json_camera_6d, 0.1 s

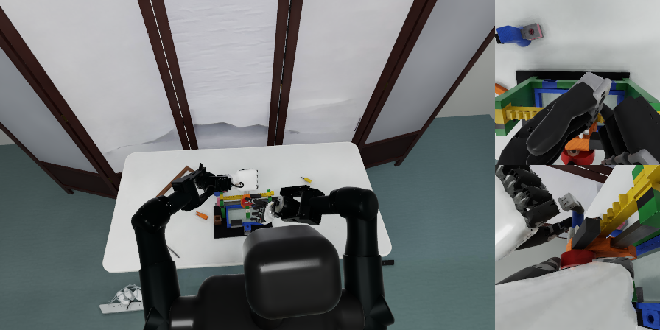R 3 143 1153, -77 -39 50, 29 48 82, 42, tips -18 134 188, -13 186 188, -25 143 149, -46 148 144, -68 151 138. L -7 89 1191, -7 43 90, 99 -5 10, 15, tips 45 121 189, 45 178 194, 49 130 149, 69 134 140, 89 138 129. Camera 1182, -1 -57 -82
{"right": {"position": [0.003, 0.143, 1.153], "rotation": [0.566, -0.784, 0.257, 0.294, 0.483, 0.825], "gripper": 0.042, "thumb": [-0.018, 0.134, 0.188], "index": [-0.013, 0.186, 0.188], "middle": [-0.025, 0.143, 0.149], "ring": [-0.046, 0.148, 0.144], "little": [-0.068, 0.151, 0.138]}, "left": {"position": [-0.007, 0.089, 1.191], "rotation": [-0.086, -0.902, 0.423, 0.994, -0.049, 0.097], "gripper": 0.015, "thumb": [0.045, 0.121, 0.189], "index": [0.045, 0.178, 0.194], "middle": [0.049, 0.130, 0.149], "ring": [0.069, 0.134, 0.140], "little": [0.089, 0.138, 0.129]}}

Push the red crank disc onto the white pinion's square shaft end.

{"right": {"position": [0.004, 0.134, 1.153], "rotation": [0.597, -0.753, 0.276, 0.300, 0.528, 0.794], "gripper": 0.000, "thumb": [-0.018, 0.134, 0.188], "index": [-0.013, 0.186, 0.188], "middle": [-0.025, 0.143, 0.149], "ring": [-0.046, 0.148, 0.144], "little": [-0.068, 0.151, 0.138]}, "left": {"position": [-0.003, 0.099, 1.190], "rotation": [-0.068, -0.896, 0.439, 0.995, -0.031, 0.091], "gripper": 0.000, "thumb": [0.045, 0.121, 0.189], "index": [0.046, 0.178, 0.194], "middle": [0.049, 0.130, 0.148], "ring": [0.069, 0.134, 0.140], "little": [0.089, 0.138, 0.129]}}
